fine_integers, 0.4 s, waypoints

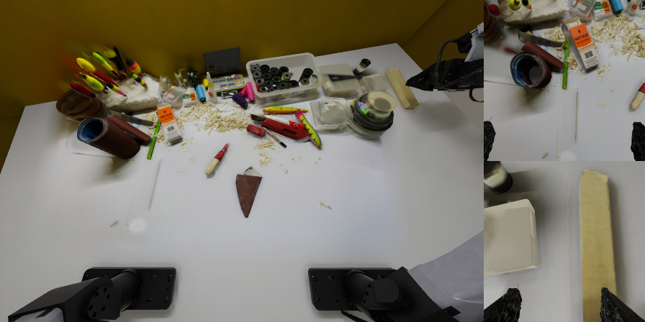R 534 -550 77, 63 7 -77, 3 -100 -6, 55. L 275 293 319, 48 0 -88, 0 -100 0, 94. Camera 158 0 396, 34 0 -94, 0 -100 0
53423,-54988,7720,-28965,-136,-10315,5520,27490,29265,31881,30391,92,7815,9400

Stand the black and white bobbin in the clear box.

58640,-51168,11534,-29088,1139,-12220,5612,27483,29260,31885,30390,86,7815,9400
